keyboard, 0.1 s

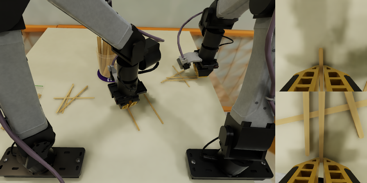R 259 442 521, 1 100 0, -13 0 99, 4. L -25 441 359, -4 100 6, 91 1 41, 4. Camera 454, 2 72 69, 100 -3 0

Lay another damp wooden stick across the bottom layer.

R> r6 x2 L> a1 s1 z16
